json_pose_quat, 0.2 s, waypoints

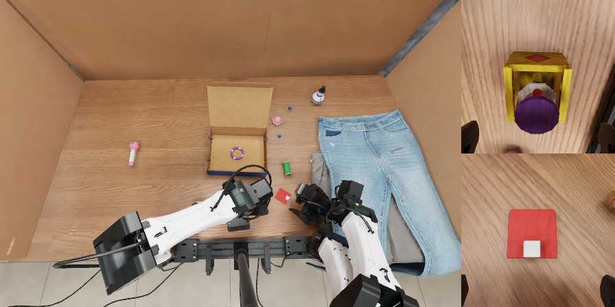R 156 -211 49, 36 51 -78, 82 -57 0, 83. L 119 14 95, -1 0 -100, -99 -10 1, 79. Camera 43 25 826, 36 0 -93, -3 -100 -1
{"right": {"position": [0.156, -0.211, 0.049], "rotation": [0.150, -0.836, -0.438, -0.293], "gripper": 0.083}, "left": {"position": [0.119, 0.014, 0.095], "rotation": [0.001, 0.742, -0.670, -0.003], "gripper": 0.079}}

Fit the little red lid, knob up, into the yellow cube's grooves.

{"right": {"position": [0.159, -0.207, 0.044], "rotation": [0.151, -0.838, -0.438, -0.290], "gripper": 0.043}, "left": {"position": [0.119, 0.014, 0.084], "rotation": [0.003, 0.743, -0.669, -0.005], "gripper": 0.080}}
